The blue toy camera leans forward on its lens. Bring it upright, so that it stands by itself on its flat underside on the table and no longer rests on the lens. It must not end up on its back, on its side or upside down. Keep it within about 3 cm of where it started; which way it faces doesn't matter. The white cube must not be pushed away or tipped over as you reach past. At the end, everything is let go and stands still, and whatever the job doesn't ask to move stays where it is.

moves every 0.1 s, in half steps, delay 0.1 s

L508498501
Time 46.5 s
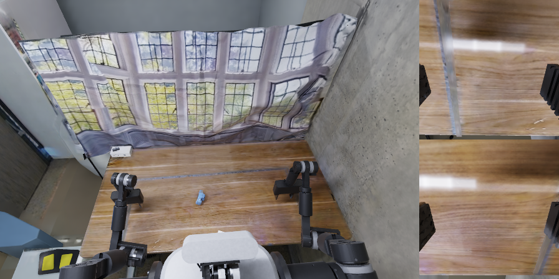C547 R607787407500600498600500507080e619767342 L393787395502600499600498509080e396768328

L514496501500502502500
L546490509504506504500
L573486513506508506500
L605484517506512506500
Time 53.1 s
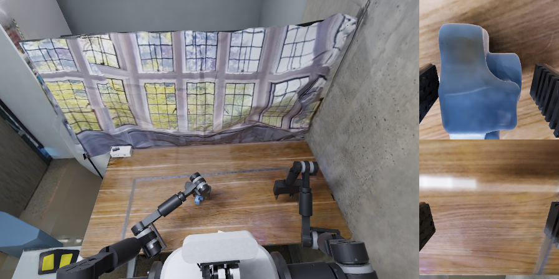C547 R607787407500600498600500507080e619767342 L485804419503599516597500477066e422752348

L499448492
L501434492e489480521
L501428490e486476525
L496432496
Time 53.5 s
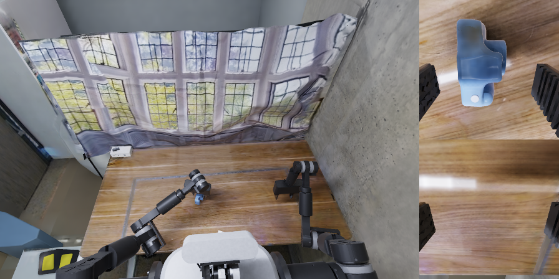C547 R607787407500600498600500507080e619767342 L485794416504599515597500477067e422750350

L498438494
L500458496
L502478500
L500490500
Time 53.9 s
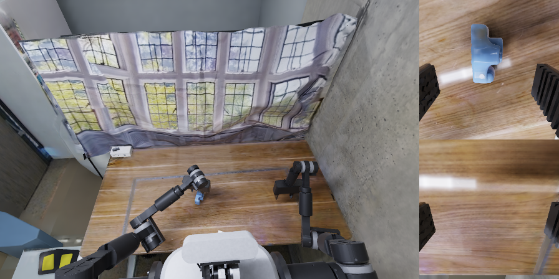C547 R607787407500600498600500507080e619767342 L484782415503599516597500477067e421746354

Le490494507
Le490494507
hold
hold
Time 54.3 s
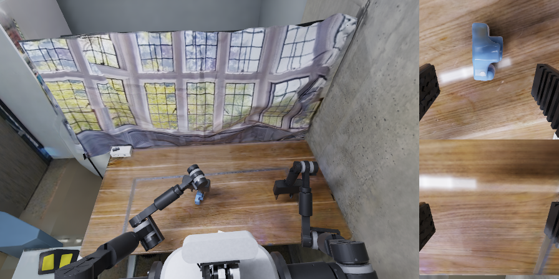C547 R607787407500600498600500507080e619767342 L484781415503599516597501477067e420745355

hold
hold
hold
hold
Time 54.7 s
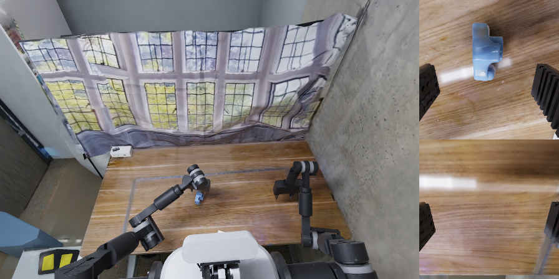C547 R607787407500600498600500507080e619767342 L484781415503599516597501477067e420745355

hold
hold
hold
hold
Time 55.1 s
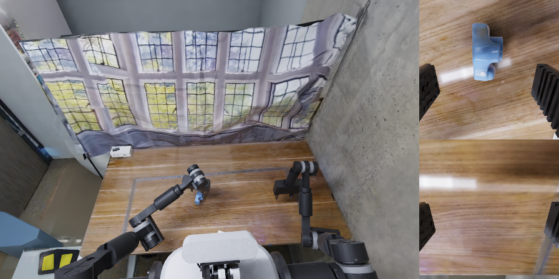C547 R607787407500600498600500507080e619767342 L484781415503599516597501477067e420745355

hold
hold
hold
hold
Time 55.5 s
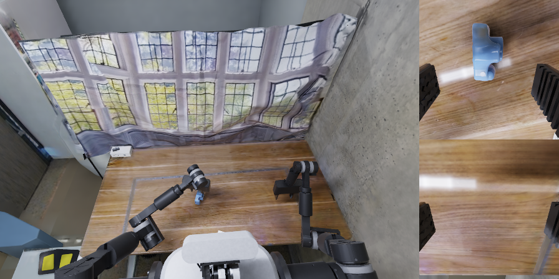C547 R607787407500600498600500507080e619767342 L484781415503599516597501477067e420745355

done
